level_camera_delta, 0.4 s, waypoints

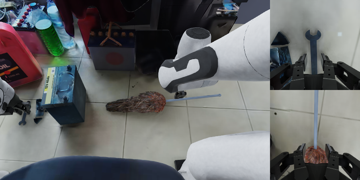R 184 682 420, 0 100 0, 7 0 -100, 45. L -543 792 371, 0 100 0, -100 0 -6, 31. Camera 812, 0 85 53, 100 0 0

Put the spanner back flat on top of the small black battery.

R500500500500500500501 L500500500500500500469
